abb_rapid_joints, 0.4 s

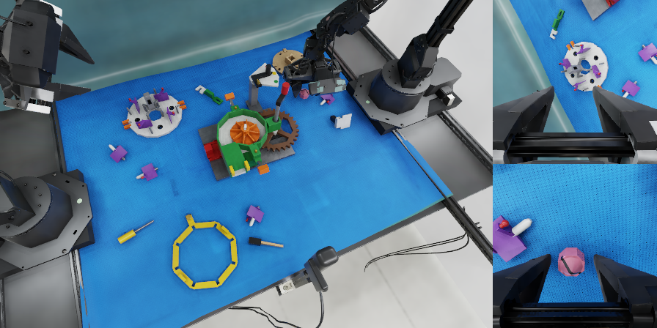R joints -29 -1 53 1 35 -108, 120 -257 15, 0 0 -100, 20 98 0, 46. L joints 21 -46 36 0 63 60, 88 243 298, 22 -54 -81, -72 47 -51, 40. Camera -331 135 646, 42 -20 -89, -39 -92 2
T_ROB_R: MoveAbsJ [-29.4,-0.5,53.3,1.0,34.7,-108.2], vmax, fine, tool0;
T_ROB_R: g_MoveTo 45.9;
T_ROB_L: MoveAbsJ [20.9,-45.6,35.9,0.2,63.4,59.7], vmax, fine, tool0;
T_ROB_L: g_MoveTo 39.9;

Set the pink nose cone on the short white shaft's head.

T_ROB_R: g_MoveTo 0.0;
T_ROB_L: g_MoveTo 40.5;
